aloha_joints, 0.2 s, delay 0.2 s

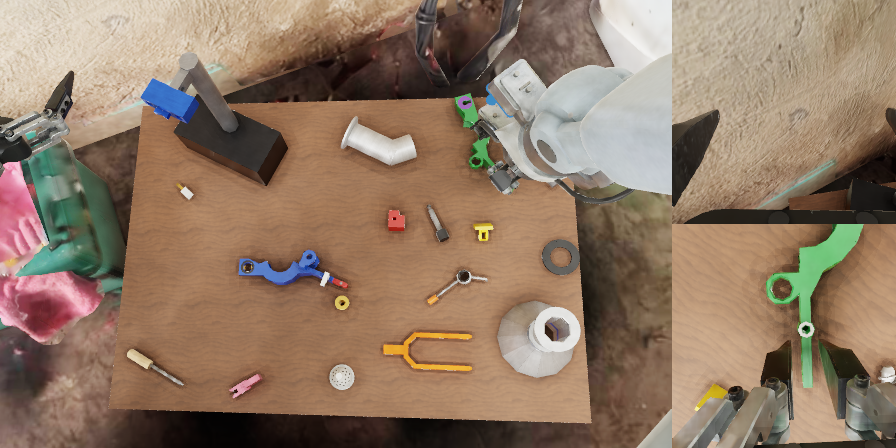R joints 26 46 -121 82 96 -16 -3, 440 -327 118, 15 12 -98, 61 -79 0, 20. L joints 89 -69 -28 -122 -18 18 -4, 481 209 383, 95 -15 -28, -15 -99 -1, 101. Camera 147 -199 967, 26 11 -96, 3 -99 -11
[1.553, -1.201, -0.487, -2.131, -0.315, 0.323, -0.077, 1.00, 0.448, 0.809, -2.111, 1.423, 1.669, -0.283, -0.056, 0.19]

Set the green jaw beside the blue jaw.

[1.553, -1.201, -0.487, -2.131, -0.315, 0.323, -0.077, 1.00, 0.442, 0.813, -2.110, 1.417, 1.665, -0.282, -0.060, 0.00]
